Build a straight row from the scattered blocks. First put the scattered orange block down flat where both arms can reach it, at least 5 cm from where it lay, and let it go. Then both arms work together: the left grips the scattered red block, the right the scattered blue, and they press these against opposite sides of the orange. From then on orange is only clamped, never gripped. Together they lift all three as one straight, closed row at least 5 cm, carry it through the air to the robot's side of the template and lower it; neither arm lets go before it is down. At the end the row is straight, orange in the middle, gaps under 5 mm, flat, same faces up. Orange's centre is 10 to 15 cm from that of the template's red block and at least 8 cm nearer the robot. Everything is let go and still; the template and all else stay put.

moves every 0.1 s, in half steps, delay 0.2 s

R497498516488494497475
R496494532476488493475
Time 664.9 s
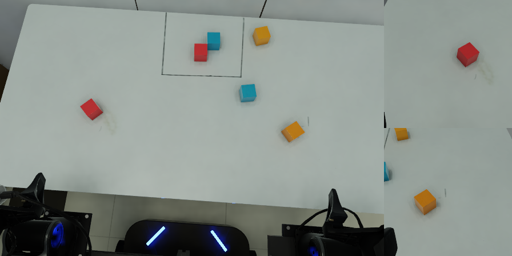C575 R582628252516556581599491486100 L416636259494562578599496510100

R494496564457478489486
R489498591447470485500
R489518611441464484500
R491534621439462484500
R489562625441460488500
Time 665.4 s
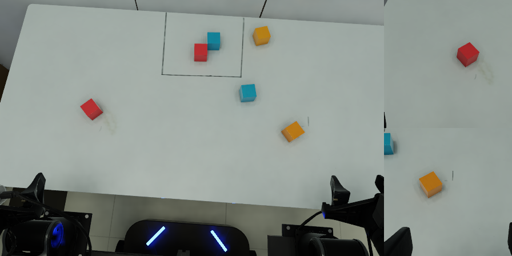C575 R580630266510579561599484504075 L416636259494562578599496510100

R485582625441460492500
R485604613445462493500
R482616601448462495500
R483622579454466499500
R484614563462470500500
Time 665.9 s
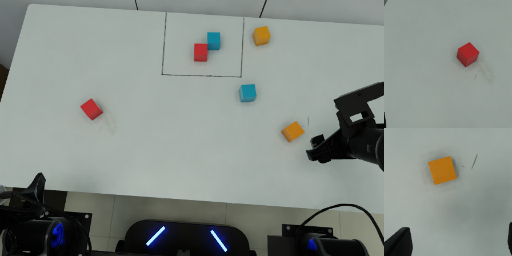C575 R577650291504598521592488537075 L416636259494562578599496510100

R487596545470476502500
R488582533476480501500
R491556523484486501500
R493540516490490501500
R495520510496494500500
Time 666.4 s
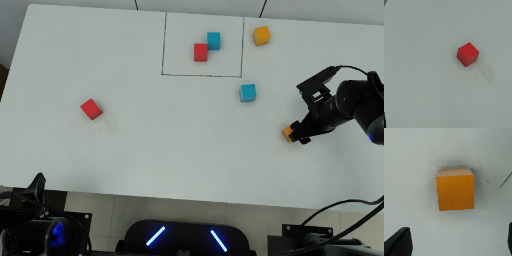C575 R574671300502600498586500552075 L416636259494562578599496510100

R496510508
R496504506
R498502506
R498502506
R498502504
R498502504
hold
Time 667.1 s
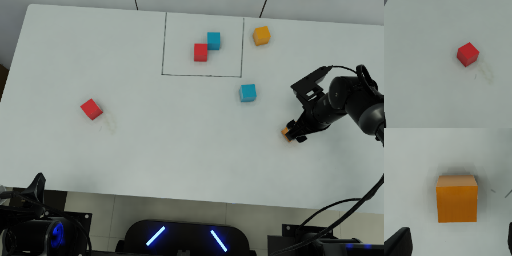C575 R573673301502600496584501554075 L416636259494562578599496510100

hold
hold
hold
R498516502
R494532504
R494550506500502500500
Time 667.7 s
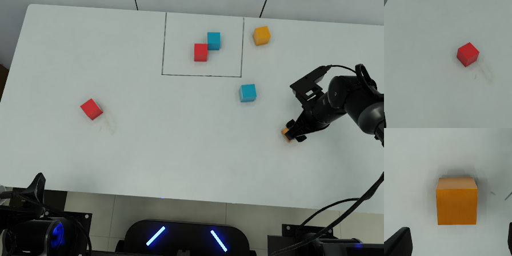C575 R573674302502600496584501554075 L416636259494562578599496510100

R494562502
R496562498
R498556494
R500544494
R500536492
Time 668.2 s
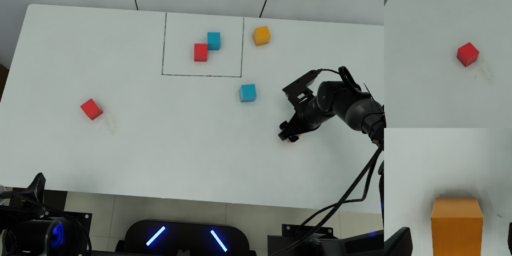C575 R572685304502600497583500555075 L416636259494562578599496510100

R500522492
R502512492
R501506490
R501504490
R501504490498504500460
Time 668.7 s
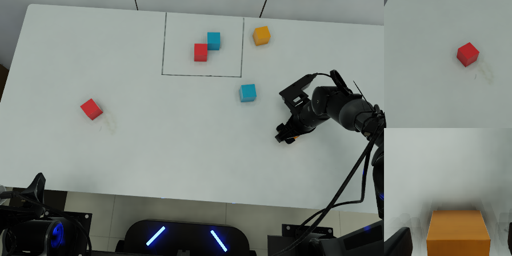C575 R572689304502600498583500555075 L416636259494562578599496510100

R501504490498504500460
R502504492498504500460
R500502496498502500460
R500502496500502500461
R500500496500500500461
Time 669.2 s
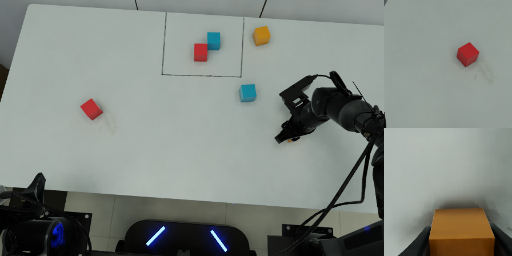C575 R572689303501600497584500554039 L416636259494562578599496510100

R500502496500500500461
R500502496
R500500498
hold
hold
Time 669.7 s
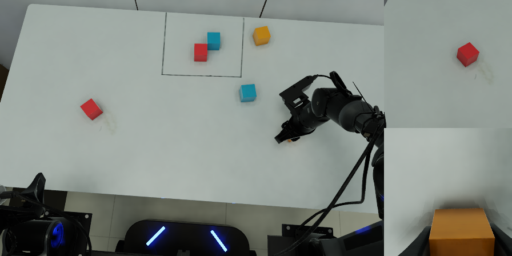C575 R572689303501600497584500554039 L416636259494562578599496510100

R500484498
R500466498
R478440501498510500490
R456418509500520500490
R409434519502530500490
R375458526504534500490
R351478527504536500490
R347486527502536500490
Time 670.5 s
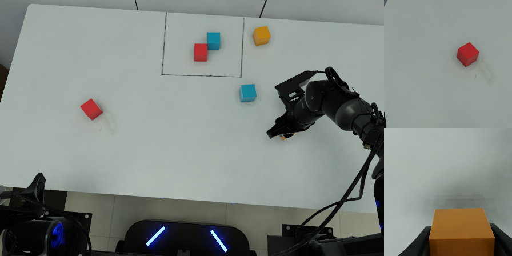C575 R560680304500600496591501541039 L416636259494562578599496510100

R347490525502536498490
R347490525502536498490
R351492525502536498490
R355492525502536498490
R371492522502532498490
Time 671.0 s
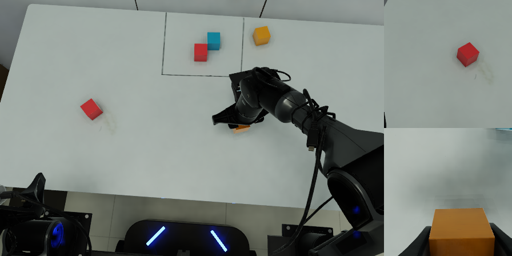C575 R529680307500600496598501517039 L416636259494562578599496510100

R383492519502528496490
R413508517502524496490
R435522516502524498490
R465530512504518498490
R485530511504512498490
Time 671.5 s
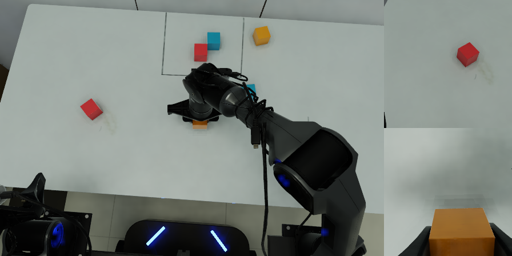C575 R507683309500600495600500497039 L416636259494562578599496510100

R491524513506504500490
R493522516506500502490
R495512514
R497502512
R497498512
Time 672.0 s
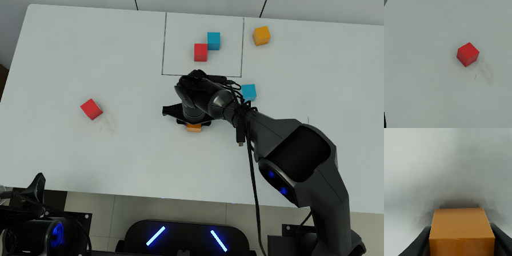C575 R505689309501600494600498491039 L416636259494562578599496510100

R499498510
R499498510504498500526
R499498510504498500526
R498498506502498500522
R498496504500500500505
R498494502
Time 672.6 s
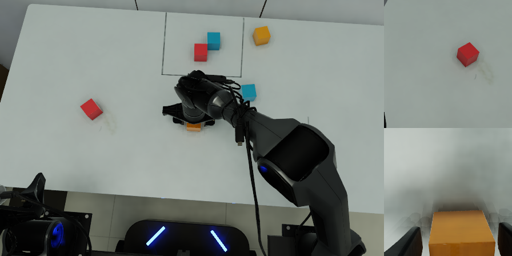C575 R505690310502600496600498492063 L416636259494562578599496510100

R500496500
hold
hold
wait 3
R500482498500500500511 L505492514488498495475
R500464498500500500511 L512486527475496487475
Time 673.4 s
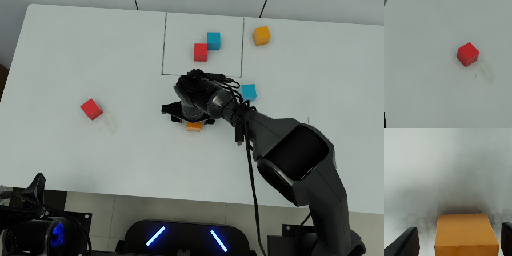C575 R505689311501600496600499492064 L416636259494562578599496510100

R502438500498514504506 L520480559459490478487
R502416502496526506500 L527478585446484471500
R515418509491548513500 L533494608438480468500
R529432516487562515500 L533510622436476466500
R552458527485572517500 L532540626436474468500
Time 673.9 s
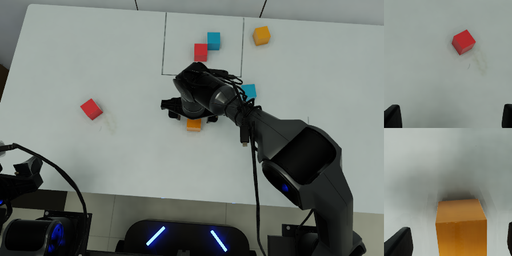C575 R506679311499600494598500482074 L420633271499583556597489519076

R566478534485574515500 L530560628436472470500
R574488538485574517500 L527582621438470474500
R578496537483572517500 L525596613443470477500
R577496539485572517500 L522612597445470481500
R575496544485572517500 L519618587447472483500
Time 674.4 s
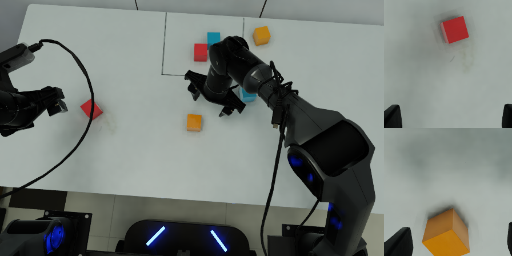C575 R521676317485598487577503436074 L425646297509599513589486544076

R575496544487574517500 L516616567453474485500
R575496544487574517500 L515610553459476486500
R573498542487570517500 L514590533467480490500
R569498542489566517500 L511572523474484494500
R552500533491552513500 L509548513482488495500
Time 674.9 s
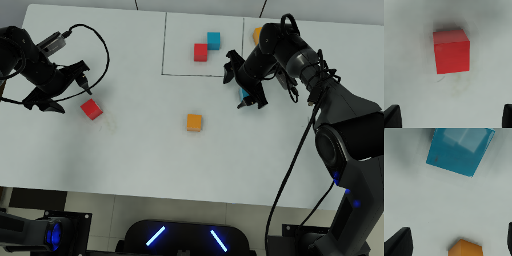C575 R539676323469595489536501407074 L428671312518597484579495561076

R537504524493542510500 L506530508486490495500
R517506513494524506500 L506514502492494496500
R504504508498514504500 L506504500494496498500
R498504504498506502500 L504498498
R498502504 L504496498
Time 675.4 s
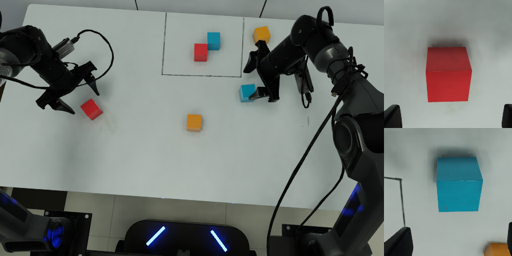C575 R547676326462592493512498401074 L429678314520595478576499565076

L504498496
L504498496
L502498496
hold
hold
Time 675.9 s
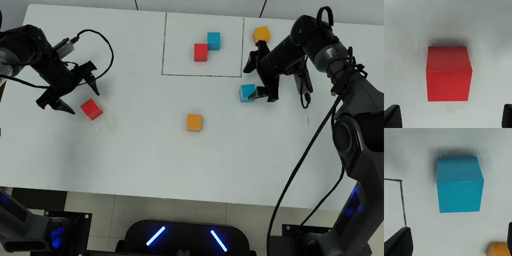C575 R546676327462592493511497401074 L429678313520595477575500566076

hold
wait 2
R502516500 L502514498494502498500
R504530500 L502530496488504499500
R506548498500498500500 L504546494486506499500
R508562494 L504554494486508499500
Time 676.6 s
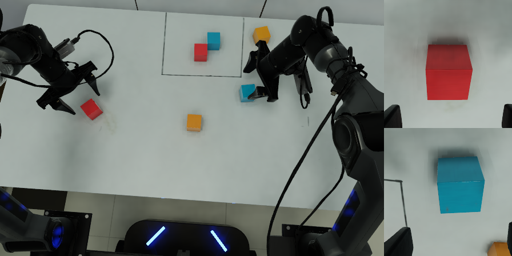C575 R546677327461592494509497400074 L429679313521594474575502566076

R506560492 L502552496492506498500
R504556494 L502548500498506498500
R502544494 L500540504
R500536494 L500534504
R500522494 L500524500
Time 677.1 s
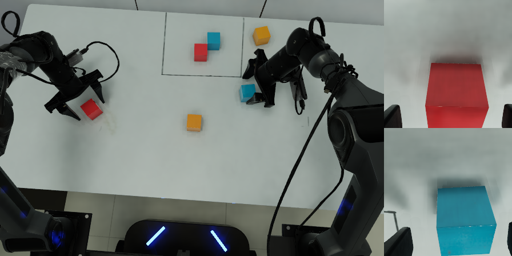C575 R547688327461592494509497400074 L430689312521592466577506564076

R500512494 L500514500
R500506494 L500508500
R500504494 L500506500
R500504492500496500460 L500506500502502500460
R500504494500496500460 L500506500502502500460
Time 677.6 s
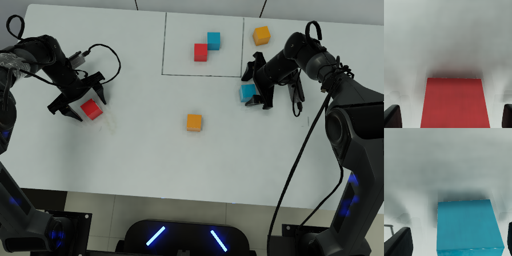C575 R547691327461592494509498400074 L430691312521592467577505564076

R500502496500496500460 L500504500502502500460
R500500500500498500460 L500502498500500500460
R500498500500500500461 L500502498500500500462
R500498500500500500461 L502502498500500500462
R500500500500500500461 L502502498500500500462
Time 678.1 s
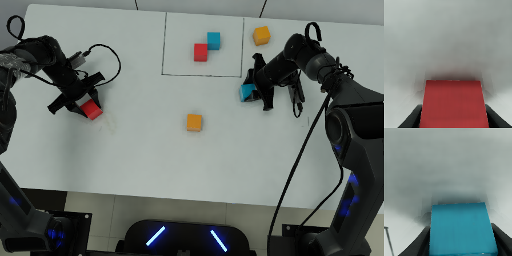C575 R547691326461592494511498401039 L430691312521592467577505563039

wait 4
R500488500 L500486500
R500478500 L500470500
R496458494500502500490 L514444497500488500490
R491438490500504500490 L528420496500476500490
R472440468502510500490 L574430490500462500490
R455454445500512498490 L611452483498454500490
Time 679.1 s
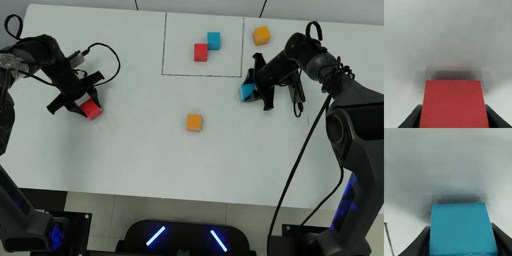C575 R547687326461592494510498401039 L431687312523592469574504567039

R437476426500512498490 L637476480498452500490
R429486424500514500490 L645486483500450500490
R432490430502514500490 L645486487504448500490
R434490436504514502490 L644484489504446500490
R441498447504514502490 L636484492504448500490
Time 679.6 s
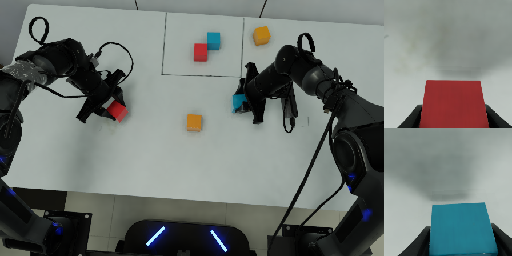C575 R536682311462592495503496400039 L457683307530592475550507586039

R443506457504514502490 L630484492504452500490
R452516475502514500490 L614494495504456498490
R457522485502512500490 L600504498504458498490
R468524496502510502490 L576518503504464498490
R474530498502508502490 L558530507502468498490
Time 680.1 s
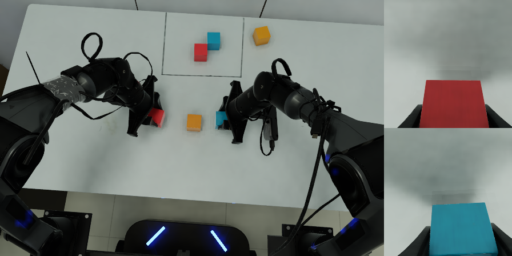C575 R526685302462593499496497400039 L482683304534593486522507597039

R484530499 L538530506502478498490
R488528499 L526528506502486498490
R490524501 L516522507502492498490
R492524500 L512520507
R494516498 L510508507
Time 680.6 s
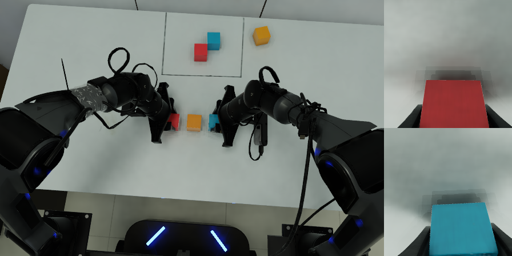C575 R522690302461592501492498400039 L490691303535593491508506599039

R496508498 L506504506
R498506496 L504504502
R498506496 L504504502
R498506496 L504504502
R498506496 L502504502
R498506496 L502504502
R500506496 L502504502
R500506496 L502504502
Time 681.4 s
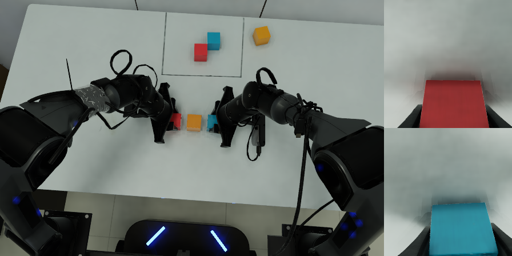C575 R522691302461592502492498400039 L491691304536593493507505600039

R500506496
R494502496 L508502500
R486500495 L514498499
R482500495 L516498497
R482498495 L516498497
R488498501 L510498497
R494498502 L506498500
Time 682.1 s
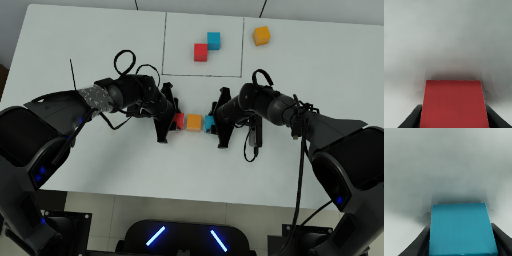C575 R519691301461592502492498400039 L493691304537593493507505600039

R498498504
R500498504
R500498504
R500498504
R500498504
R500498504
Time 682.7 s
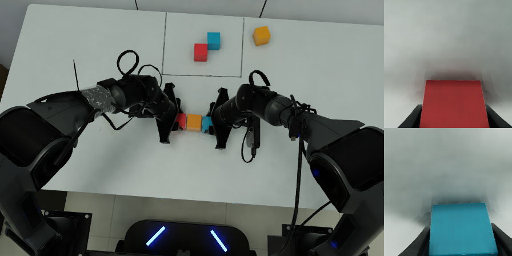C575 R518691301461592502492498400039 L494691304537593493507505600039

hold
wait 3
R496500502 L504498498
R492500502 L508500498
R486500501 L512498497
R482500499 L518498495
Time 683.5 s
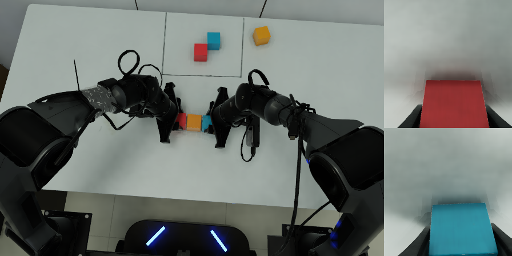C575 R518691302461592502492499400039 L495691304536593494507504600039

R480500497 L520496495
R478500497 L524496495
R478500497 L524496495
R478500497 L522496493
R480500495 L521496491
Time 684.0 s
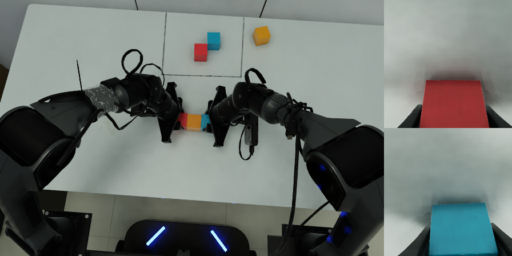C575 R517691302463593501492498400039 L495691305534594493507505600039

R480500495 L521496491
R480500495 L521496491
R480500495 L521496491
R480500493 L521496491
R480500495 L521496491
R474500496 L525496490
R470500496 L531496490
R470492494 L529488490
R472484494 L529482490
R472466494 L529462490
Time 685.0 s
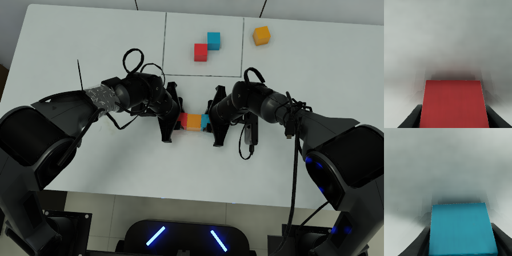C575 R517691302463593501493498400039 L495691305534594493507505600039

R472446496 L529442490
R470422496 L532418492500498494490
R470400502502500506490 L532398498504498492490
R471392510504500508490 L532390506505498490490
R471392514504500508490 L533390508503500490490
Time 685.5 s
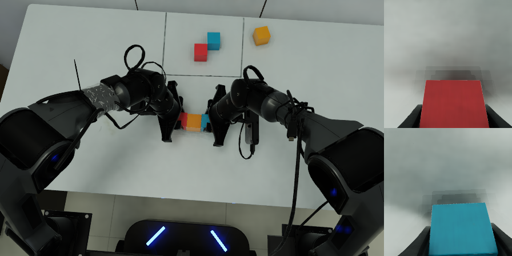C575 R517685301466594499493496400039 L495685304531595490507508599039

R474412540507500510490 L536410536503500490490
R476432564507500510490 L540430560505500488490
R477452582507500510490 L541452580505498488490
R477470586505500510490 L541470584503498488490
R477482584503500510490 L541480582501500490490
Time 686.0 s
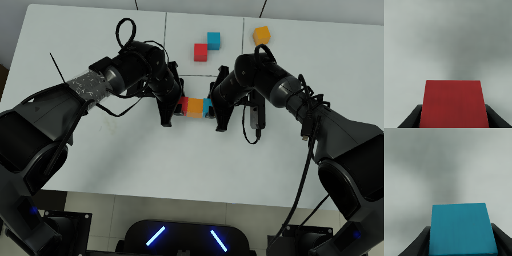C575 R519672311466594500492497400039 L496672313531595491507507600039

R477486584503498510490 L541486580501500490490
R474506562503498510490 L540506558503500490490
R472524542503498510490 L536524538503500490490
R469542516503498510490 L533542514501502490490
R468550508503498510490 L532550506503502490490
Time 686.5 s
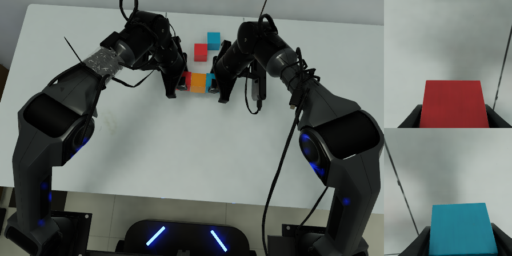C575 R521677326466594499492496400039 L498677329531595491506508600039

R468544506505500510490 L532544504505500488490
R468542504505500510490 L532540500505498488490
R470530502505500510490 L532528500503498488490
R470520504505500512490 L532518500503500488490
R470512504505500512490 L532510500503500488490
